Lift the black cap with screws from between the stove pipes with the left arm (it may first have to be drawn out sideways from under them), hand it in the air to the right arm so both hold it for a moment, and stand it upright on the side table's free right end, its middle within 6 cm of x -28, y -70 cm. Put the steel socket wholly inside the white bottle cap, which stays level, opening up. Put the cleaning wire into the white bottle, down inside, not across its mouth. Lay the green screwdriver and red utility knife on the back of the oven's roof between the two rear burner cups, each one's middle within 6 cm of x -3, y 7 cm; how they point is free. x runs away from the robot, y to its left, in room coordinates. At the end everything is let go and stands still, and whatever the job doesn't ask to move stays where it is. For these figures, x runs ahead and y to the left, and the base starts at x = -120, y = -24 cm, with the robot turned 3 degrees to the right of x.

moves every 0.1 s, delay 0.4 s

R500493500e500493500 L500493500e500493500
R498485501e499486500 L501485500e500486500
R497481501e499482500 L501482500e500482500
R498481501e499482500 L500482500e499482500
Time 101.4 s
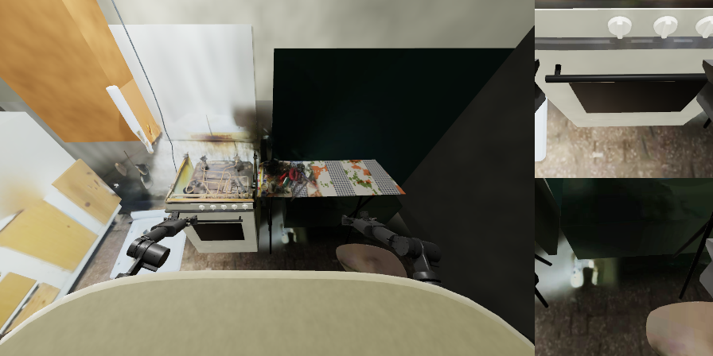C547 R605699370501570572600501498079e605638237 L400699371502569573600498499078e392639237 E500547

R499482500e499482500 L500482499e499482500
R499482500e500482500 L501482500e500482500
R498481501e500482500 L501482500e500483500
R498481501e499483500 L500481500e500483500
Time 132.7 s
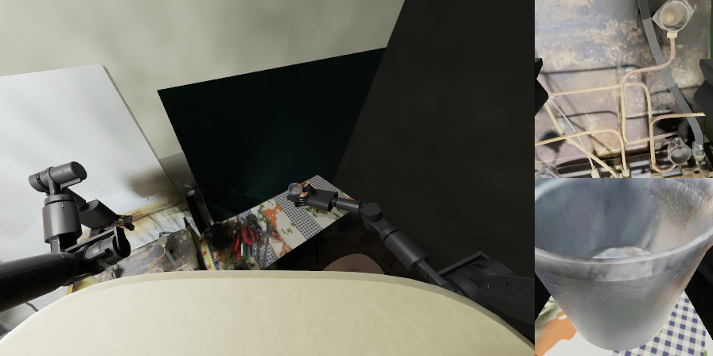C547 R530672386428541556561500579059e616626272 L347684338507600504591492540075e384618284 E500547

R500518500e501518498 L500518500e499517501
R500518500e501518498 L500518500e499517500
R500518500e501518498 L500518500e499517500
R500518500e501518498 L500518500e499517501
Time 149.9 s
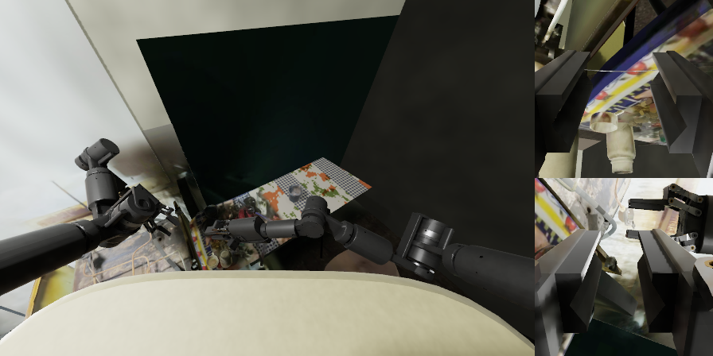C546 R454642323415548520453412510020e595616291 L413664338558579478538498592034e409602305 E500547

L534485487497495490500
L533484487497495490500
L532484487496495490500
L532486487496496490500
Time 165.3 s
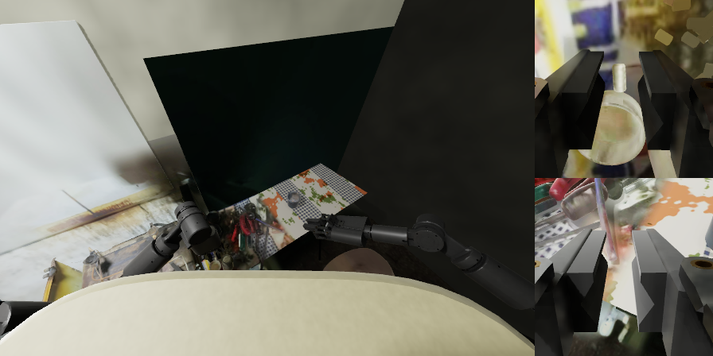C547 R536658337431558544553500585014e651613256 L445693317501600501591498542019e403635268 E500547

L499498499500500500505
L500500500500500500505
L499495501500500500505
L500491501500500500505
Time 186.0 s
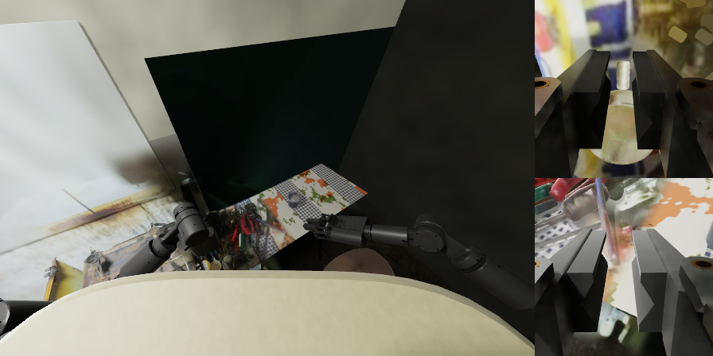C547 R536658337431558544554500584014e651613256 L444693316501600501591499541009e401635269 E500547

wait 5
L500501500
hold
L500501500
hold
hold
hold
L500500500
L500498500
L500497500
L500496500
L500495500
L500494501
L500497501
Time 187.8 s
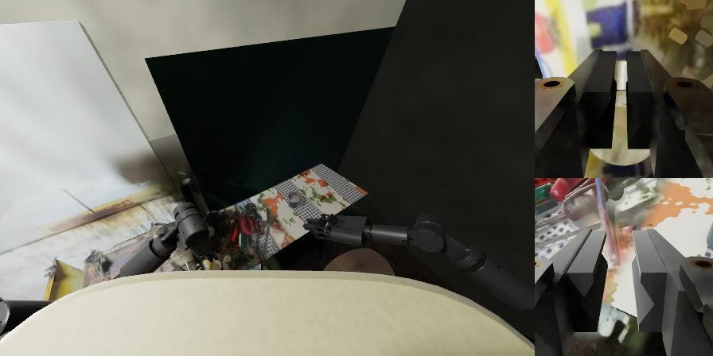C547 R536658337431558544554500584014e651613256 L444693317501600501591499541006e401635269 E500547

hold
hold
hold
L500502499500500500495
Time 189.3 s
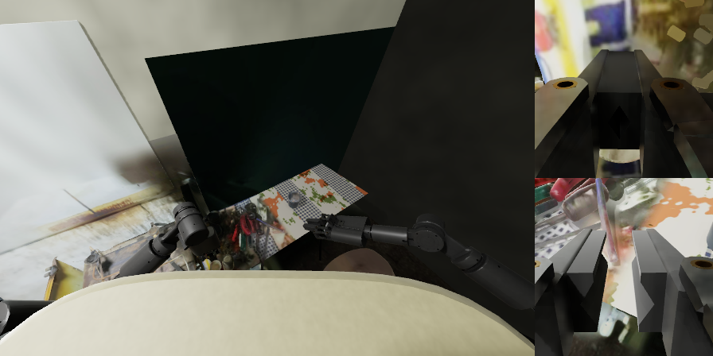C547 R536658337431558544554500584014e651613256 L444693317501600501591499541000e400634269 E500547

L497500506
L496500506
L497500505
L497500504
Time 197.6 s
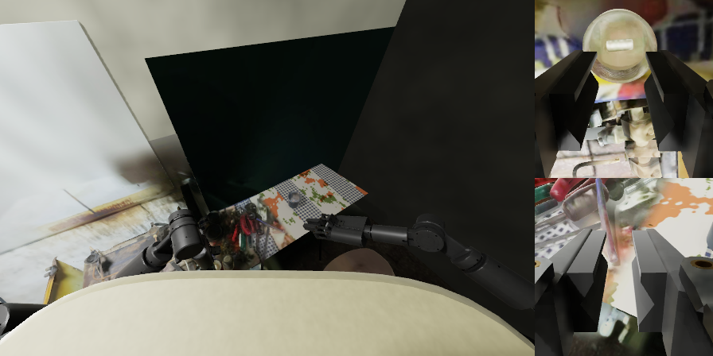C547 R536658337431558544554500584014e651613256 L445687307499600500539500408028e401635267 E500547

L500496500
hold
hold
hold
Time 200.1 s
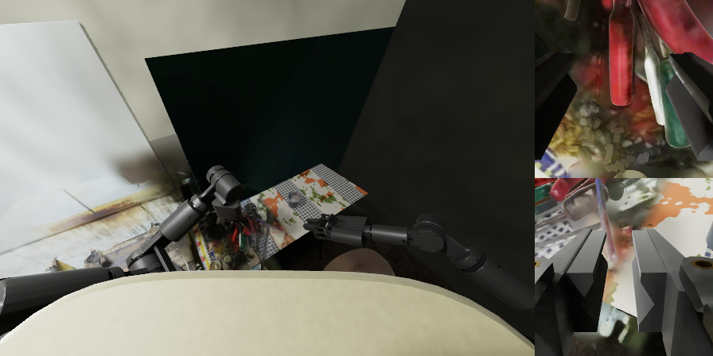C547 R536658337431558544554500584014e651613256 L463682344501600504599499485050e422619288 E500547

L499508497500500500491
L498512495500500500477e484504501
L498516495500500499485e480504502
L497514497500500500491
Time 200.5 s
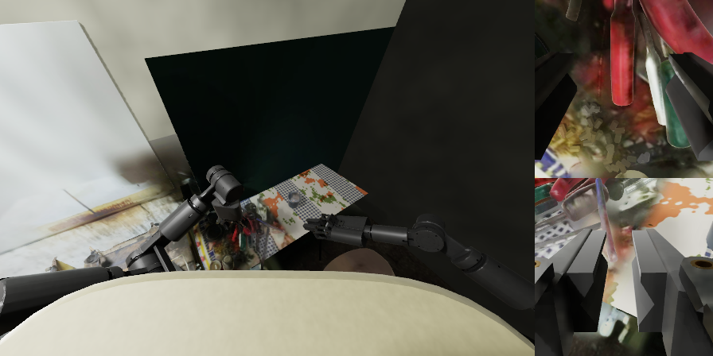C547 R536658337431558544554500584014e651613256 L464683344501600505599499485049e421620288 E500547

L497511499
L496507500
L495505500e484498507
L497506500e483496509
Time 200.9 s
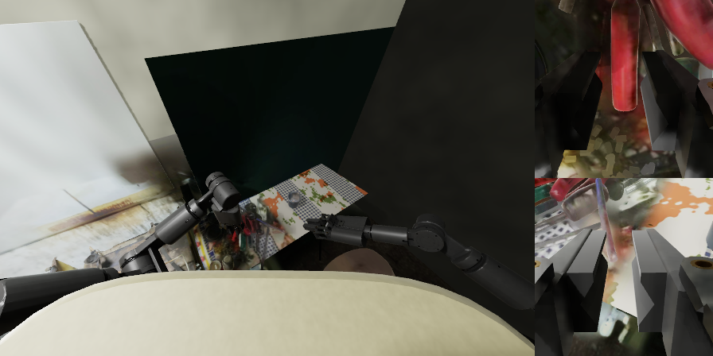C547 R536658337431558544554500584014e651613256 L463688342502600505599499485023e416621288 E500547

L498507501
L499504500500500500489
L500500500500500500489
L500499500500500500492
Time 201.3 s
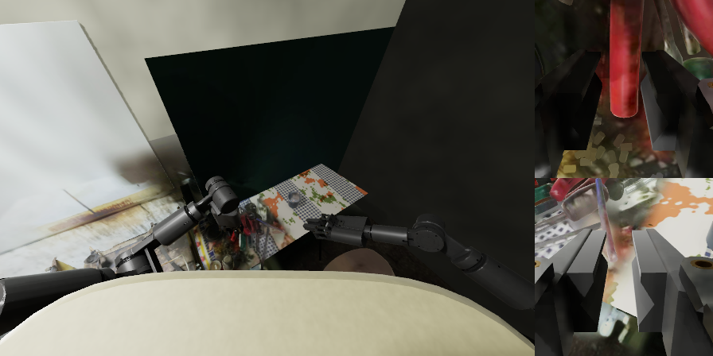C547 R536658337431558544554500584014e651613256 L461692342502600505599499485023e413621289 E500547

L500500500500500500495
L500500500500500500495
hold
L499498496498500500506
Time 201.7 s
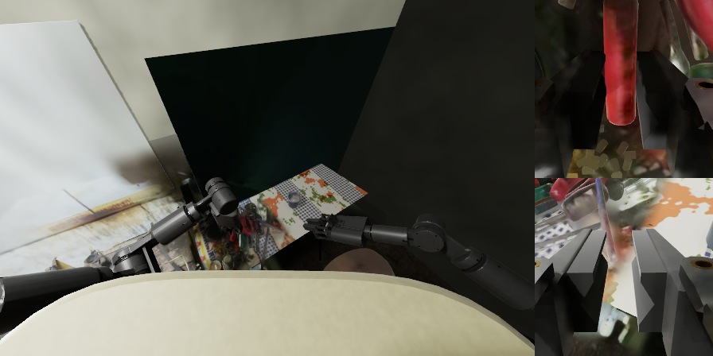C547 R536658337431558544554500584014e651613256 L461692342502600505599499485016e412621289 E500547

L499496492496500501500
L498492487493500501500
L498489483490500501500e499486515
L498482485492500501500e496486516
L500476488495501500500
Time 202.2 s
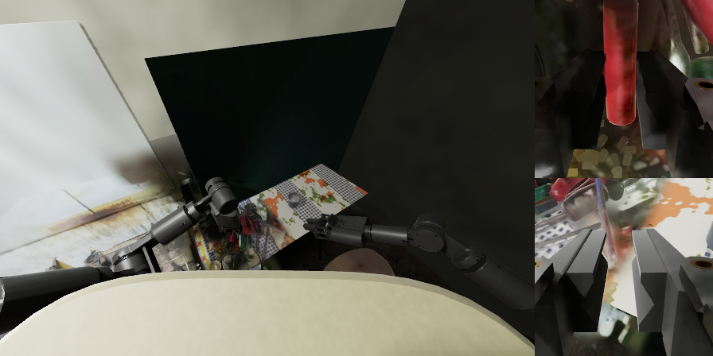C547 R536658337431558544554500584014e651613256 L461692341501600502599500485016e412620291 E500547

L499470497502500500500
L501463504508500499500
L500466505509500499500
L500470505508500499500
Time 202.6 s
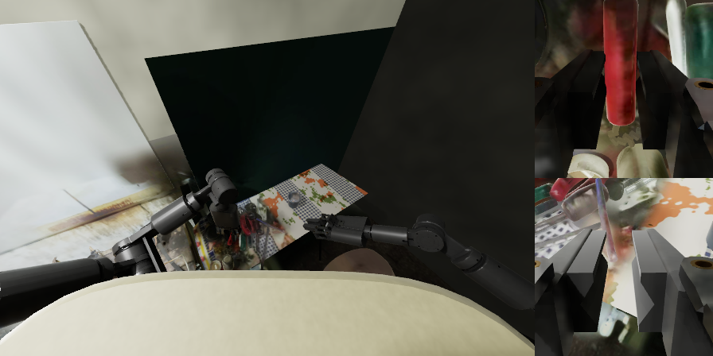C547 R536658337431558544554500584014e651613256 L460685334499600490599499485016e412616294 E500547

L501479503505500499500e494495506
L500488502503500500500e494495506
L499494501
hold
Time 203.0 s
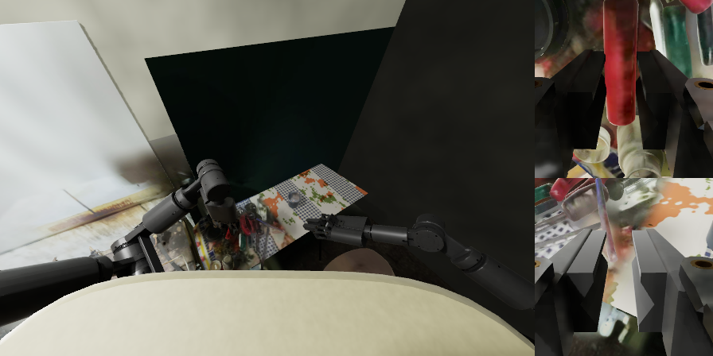C547 R536658337431558544554500584014e651613256 L461670336502600502599499485016e411615295 E500547

hold
hold
L495500500500498500500
L489500500500497500500
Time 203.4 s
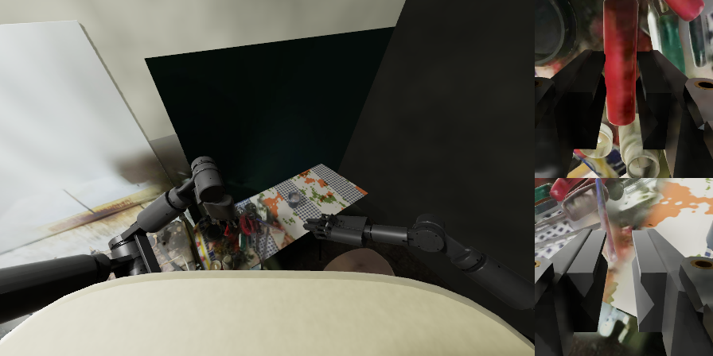C547 R536658337431558544554500584014e651613256 L460667336502600505599499485016e409615296 E500547

L477501500500493500500
L466501500500489500500
L454502499500486500500
L446502499500483500500
L442503499499482500500
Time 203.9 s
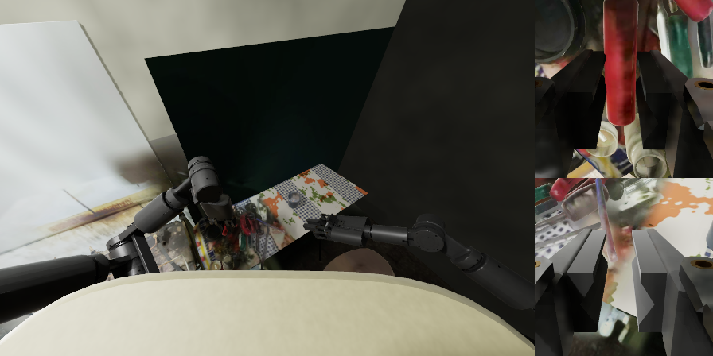C547 R536658337431558544554500584014e651613256 L455667336501600505600499491016e405616295 E500547

L441503499500482500500
L441503499500482500500e477511480
L441504498500483500500e481510480
L441505496500483500500
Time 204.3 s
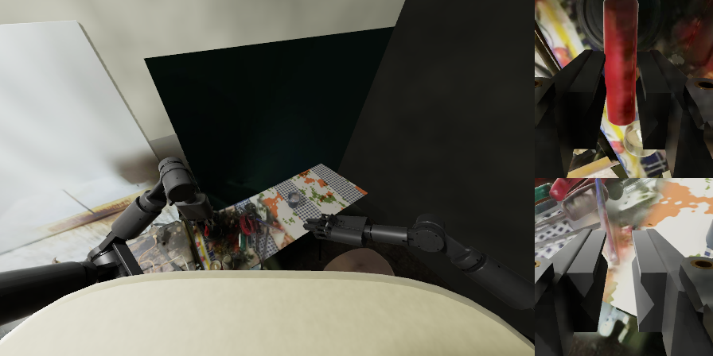C547 R536658337431558544554500584014e651613256 L433668337500600505599499515016e394621290 E500547

L442505496500483500500
L441506496500484500500
L442507495500485500500
L442508494499485500500e487504483
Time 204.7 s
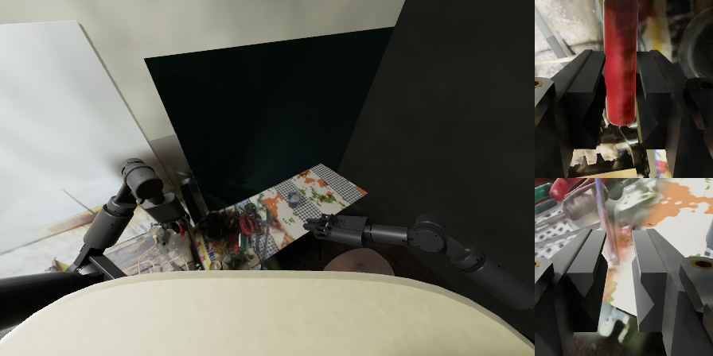C547 R536658337431558544554500584014e651613256 L407669336499600505591499541016e383624282 E500547

L443508493499486500500e491504484
L444509493500486500500
L443510492500486500500
L444512491500487500500
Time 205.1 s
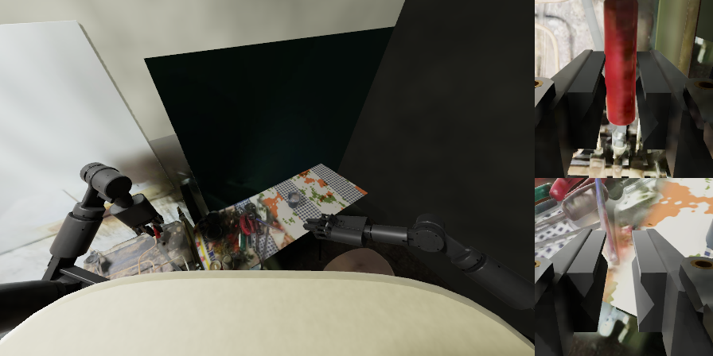C547 R536658337431558544553500584014e651613256 L381672334498600505579499561016e372625274 E500547

L444514492500487500500e489499488
L451523493500489500500e495501489
L458532493500490500500
L470542494500493500500
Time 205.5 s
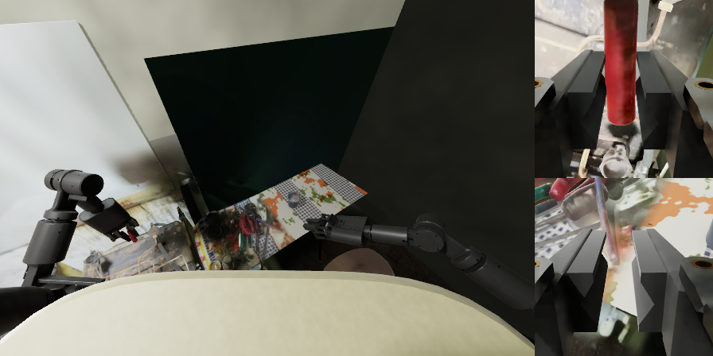C547 R536658337431558544554500584014e651613256 L357677331497600504564499577016e366625268 E500547

L482548497500496500500
L491550498
L497551498
L500551500e513507500
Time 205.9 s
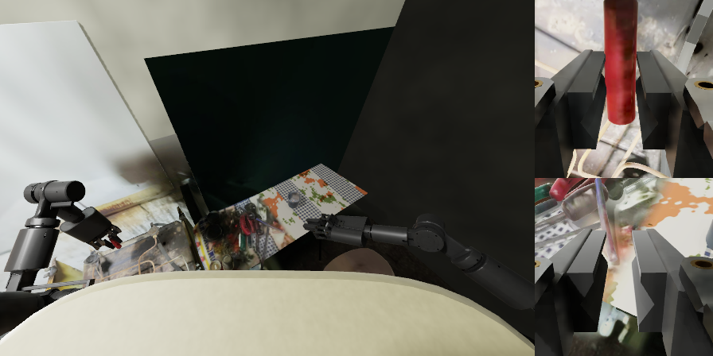C547 R536658337431558544553500584014e651613256 L338690329496600504552499585016e363625263 E500547

L501551500e514505504
L502544498
L500534500
L500526500
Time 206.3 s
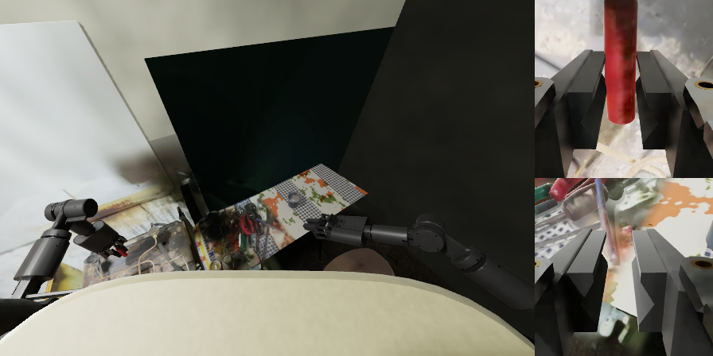C547 R536658337431558544554500584014e651613256 L336713328497600503551499586016e365627260 E500547

L500519500
L500514501
L500511501
L500506501500500500514
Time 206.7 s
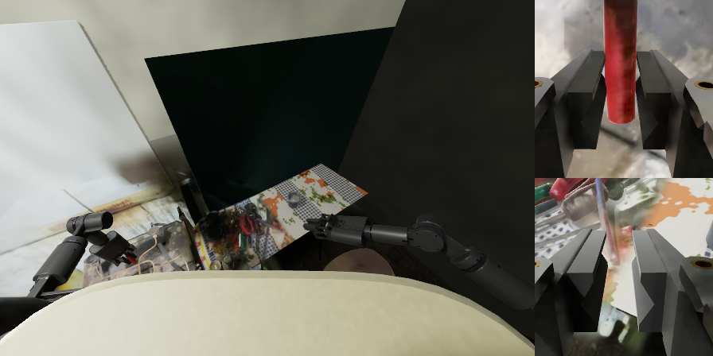C547 R536658337431558544554500584014e651613256 L336729327497600503551499586016e368628262 E500547

L500501501500500500511
L500499500500500500508
hold
hold
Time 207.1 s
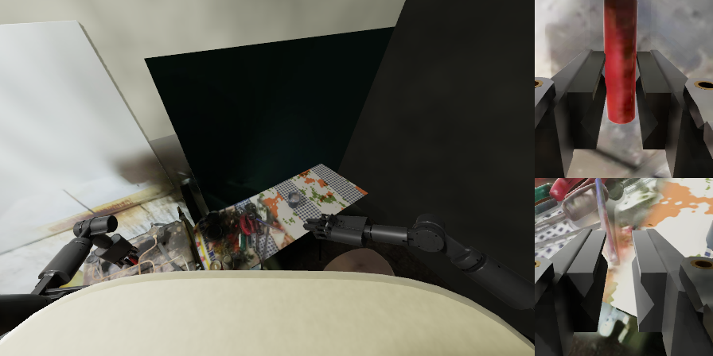C547 R536658337431558544554500584014e651613256 L336734328497600503551499586018e368628263 E500547

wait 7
L500494500
L500488500
L500475500
L500464500
L500452499
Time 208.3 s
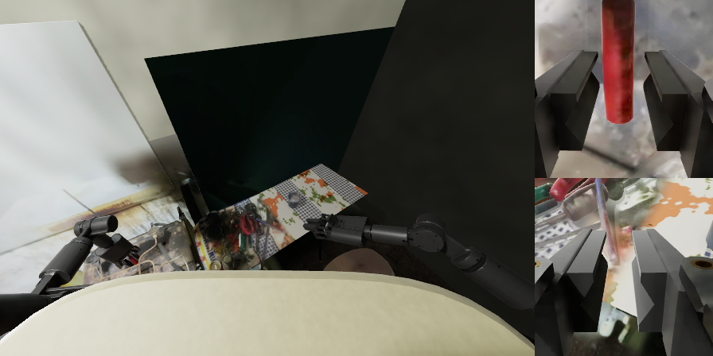C547 R536658337431558544554500584014e651613256 L336733328497600503551499586026e368628263 E500547

L500443499
L502439501
L505440501500501500500e503497511
L519444505500505500500e510499514
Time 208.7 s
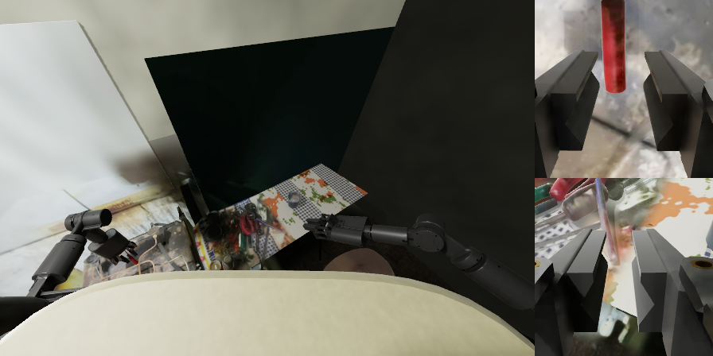C547 R536658337431558544554500584014e651613256 L337718328497600503552499586026e367628262 E500547

L533451507500508500500
L545464508501512500500
L553475511501514500500
L557482511500515500500
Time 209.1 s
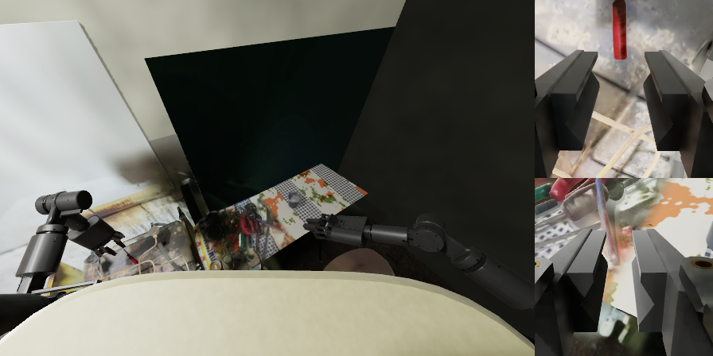C547 R536658337431558544553500584014e651613256 L340692328497600503554499584026e368628264 E500547

L559486511500516500500e533504516
L559488510500515500500e537504516
L559488509500514500500
L560489508500514500500
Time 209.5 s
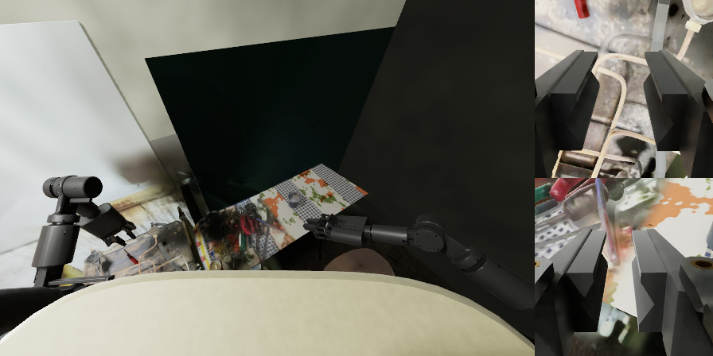C547 R536658337431558544554500584014e651613256 L362680332497600504570499571026e376628270 E500547

L561489507500514500500
L560490504500513500500
L560491503500512500500e540497508
L561493501500511500500e540497506
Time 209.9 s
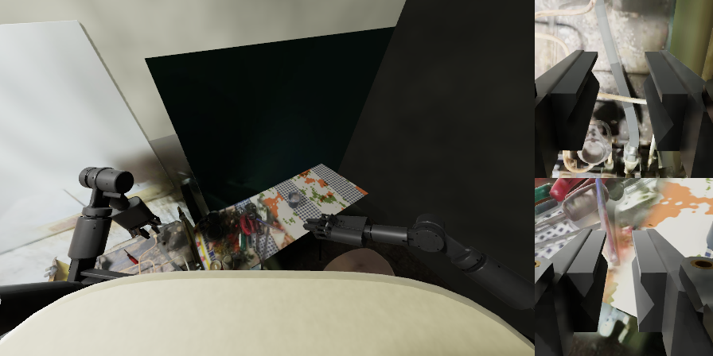C547 R536658337431558544554500584014e651613256 L388675336498600504584499554026e390629276 E500547

L561493500500510500500
L561494498501511500500
L562495497501510500500
L562495497500509500500
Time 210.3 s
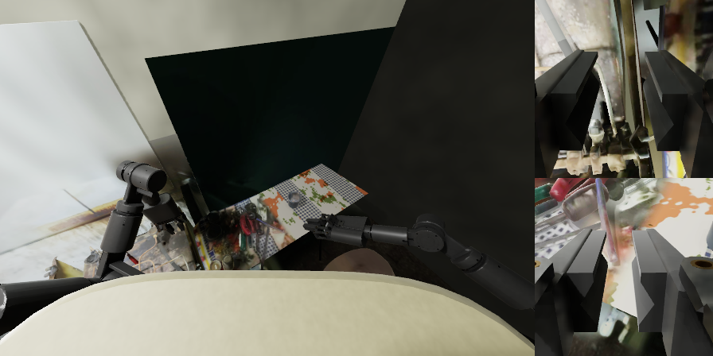C547 R536658337431558544554500584014e652613256 L415672337499600505593499537026e404628280 E500547

L561495497500509500500e522488510
L562495496500509500500e519486512
L561495496500510500500
L554504495500509500508
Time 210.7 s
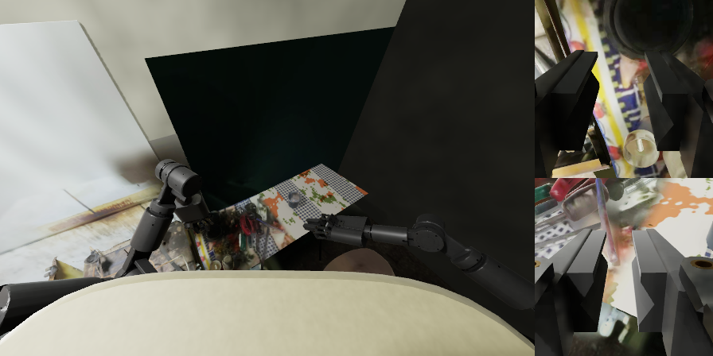C547 R536658337431558544554500584014e652613256 L441670336499600505597500523026e418625282 E500547

L547513493500507499508
L526524492500504499520e493501503
L506533492500502500516e483509498
L499526494500501501515
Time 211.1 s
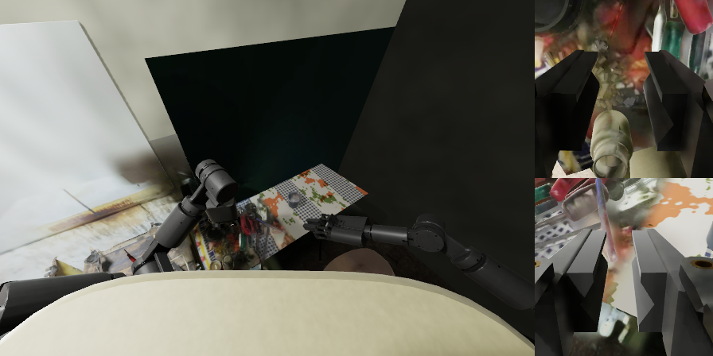C547 R536658337431558544554500584014e652613256 L467669335500600506600499510027e426620285 E500547

L498516496500500500508
L499507498500500500505e491501503
L500502499e493498506
hold
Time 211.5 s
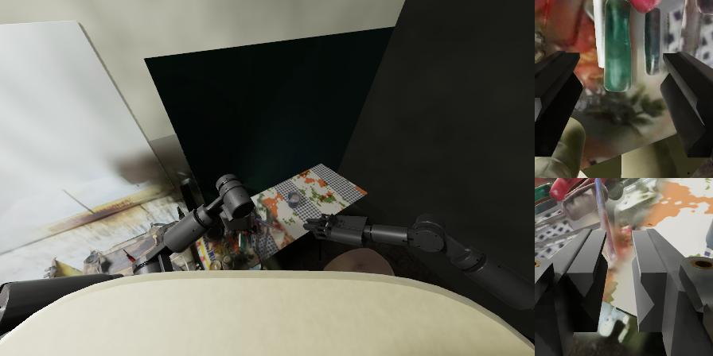C547 R536658337431558544554500584014e651613256 L473680331500600505600500506047e425621285 E500547

hold
hold
L500503496500499500495
L500506493500499500495
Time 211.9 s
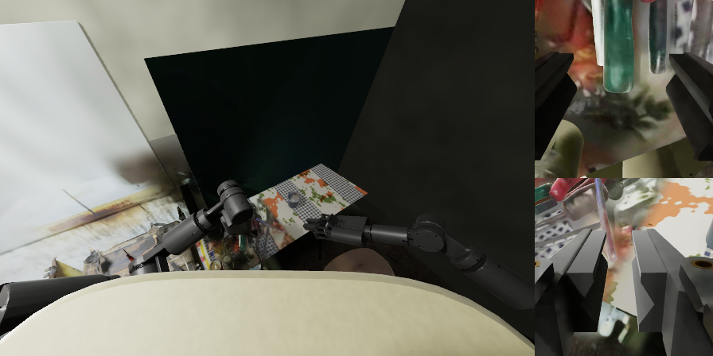C547 R536658337431558544554500584014e651613256 L473682330500600505600499506050e423622284 E500547

L500511488500499500481
L500515485500499500485e490508493
L500516489499499500490e489505497
L499515496
L500512499
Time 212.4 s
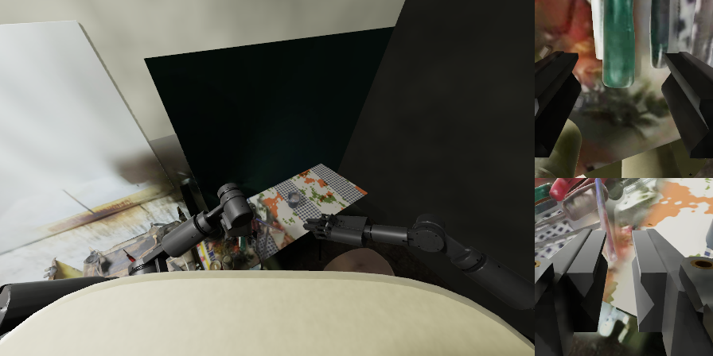C547 R536658337431558544554500584014e651613256 L473684328500600505600499508039e422623283 E500547

L500510500
L500505500500501500485
L500501500500500500485
L497503499500499500491
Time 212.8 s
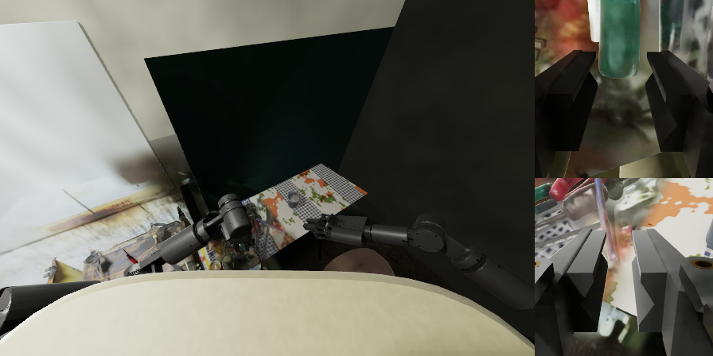C547 R536658337431558544554500584014e651613256 L473691325500600505600499509028e420625281 E500547

L499500499500500500492
L499501499500500500492
L499500500500500500492
L500497495498500500490
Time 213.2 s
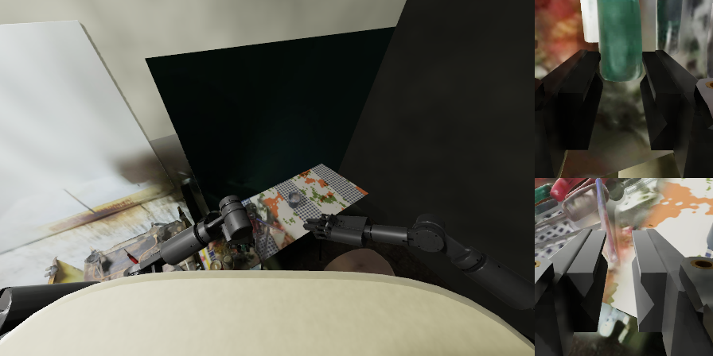C547 R536658337431558544554500584014e651613256 L474691325502600505600498508022e420626281 E500547

L500495491495500500490
L500491485491500500490
L502486482489500499490
L503484481488500499490e502489513
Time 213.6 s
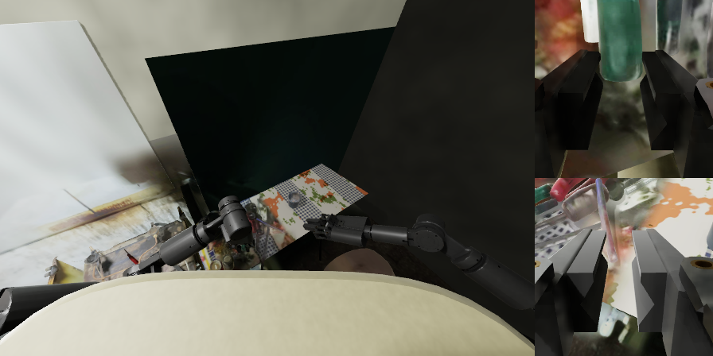C547 R536658337431558544554500584014e651613256 L474691325501600504600498508022e420625281 E500547

L502485481489500499490e499489515
L501476488497500499490
L500467495505500500490
L500466501511501501490
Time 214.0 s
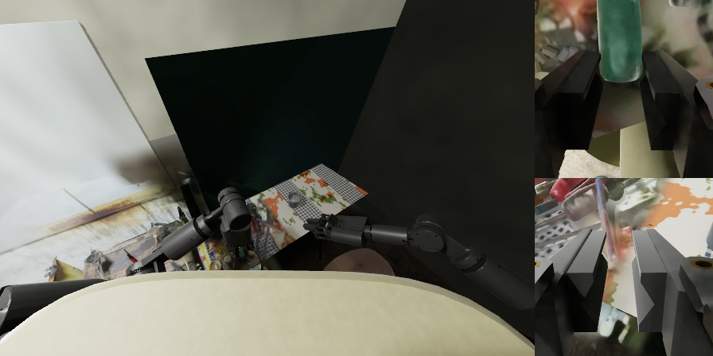C547 R536658337431558544554500584014e651613256 L474686316502599488600499508021e422623283 E500547

L500466505515501501490
L499476505512500501490
L500485503507500501490e499496505
L500493501e498496505
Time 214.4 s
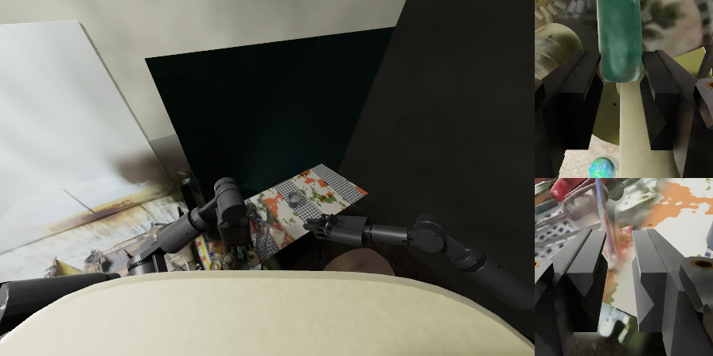C547 R536658337431558544554500584014e651613256 L474674314502600493600499508021e422621286 E500547

L500498501
hold
hold
L494500501500499500490
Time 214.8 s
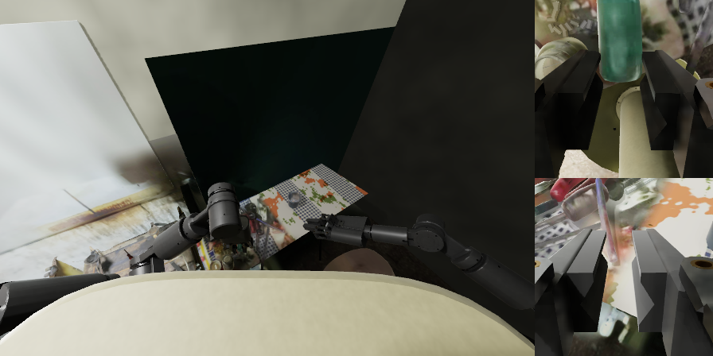C547 R536658337431558544554500584014e651613256 L474667315500600505600499508021e423621286 E500547

L488500503500498500490
L477501506500495500490
L467501508500493500490
L455502511500491500490
L447502514500489500490
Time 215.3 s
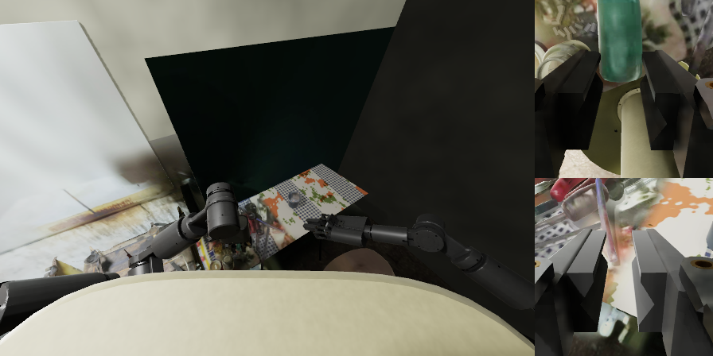C547 R536658337431558544554500584014e652613256 L472667316500600505600499510021e420621286 E500547

L443502515500488500490
L442502515500488500490
L442502515500488501490
L443502514500488501490
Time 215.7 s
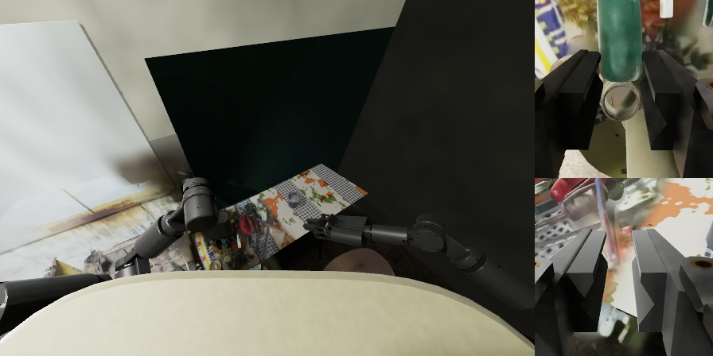C547 R536658337431558544554500584014e651613256 L453667321500600506597499523021e409624286 E500547

L442502514500488500490
L442502514500488500490e474501490
L442504512500488500490e478501489
L442505510500487500490
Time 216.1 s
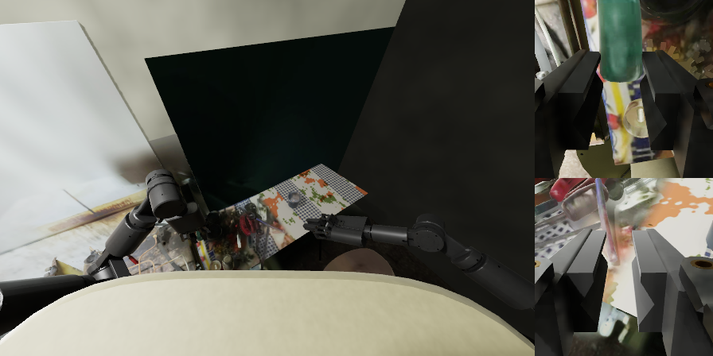C547 R536658337431558544554500584014e651613256 L428668328498600505591499541021e394626283 E500547

L442506507499487500490
L442507506500487500490
L441509503500486500490e482501485
L441511500500486500490e487502485
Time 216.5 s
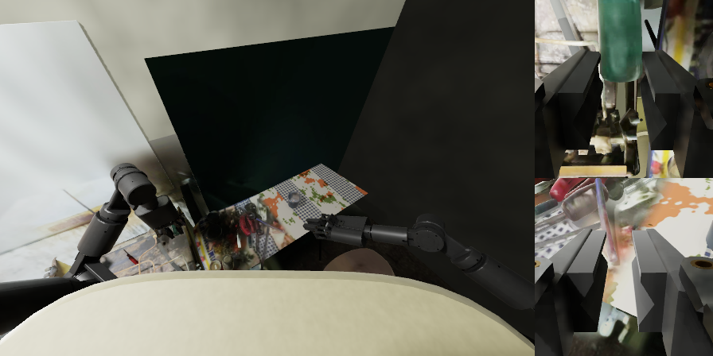C547 R536658337431558544554500584014e651613256 L403670333498600505582499557021e382626279 E500547

L444514498500486500490
L445517496500487500490
L450525495500488500490
L456533495500489500490e495504484
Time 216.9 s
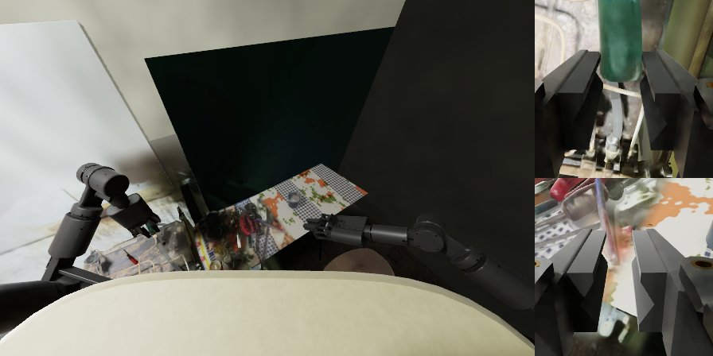C547 R536658337431558544554500584014e651613256 L378674335498600504569498572021e371625273 E500547

L470542496500492500490e503507486
L481548498500495500490
L491551499
L497551499
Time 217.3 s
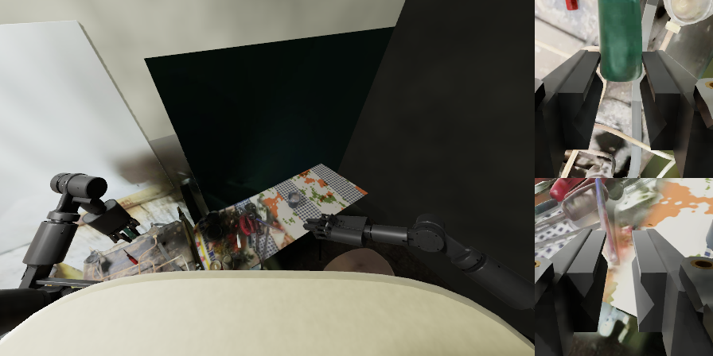C547 R536658337431558544553500584014e651613256 L356685333497600504555499584021e366626266 E500547

L500552499
L500551500e514506501
L500543500e513504504
L502536500
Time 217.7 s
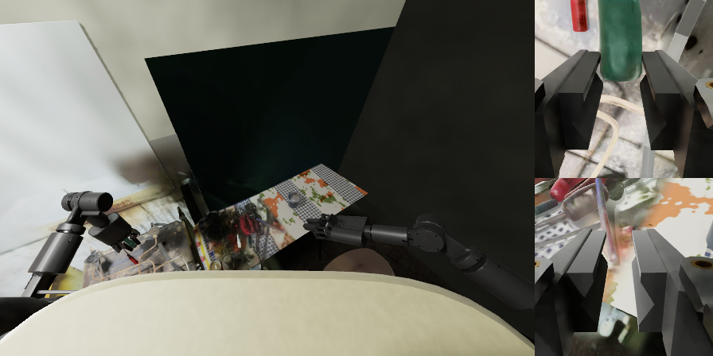C547 R536658337431558544554500584014e651613256 L351706333497600504551498586021e368629262 E500547

L501526501
L499519500
L500514501
L500512500
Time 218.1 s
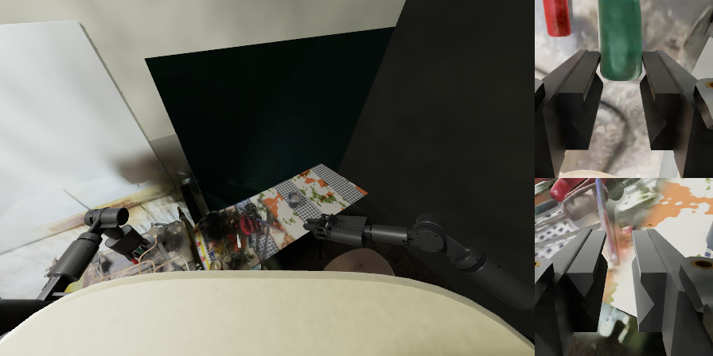C547 R536658337431558544554500584014e651613256 L351726332497600503550499586021e372630262 E500547

L500506500500500500514
L500501501500500500510
L500500500500500500508
L500500500
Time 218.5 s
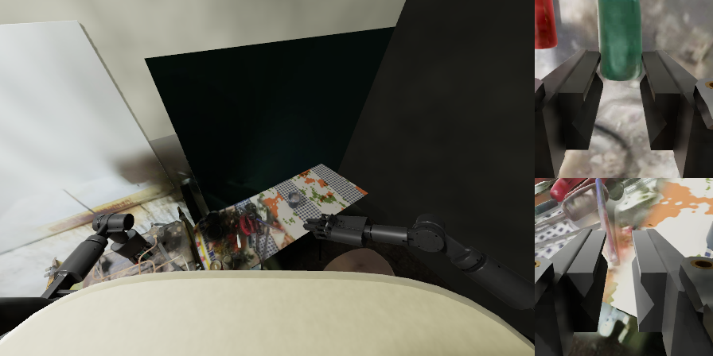C547 R536658337431558544553500584014e651613256 L350733333497600503550499586022e372630263 E500547

L500504499
hold
hold
hold
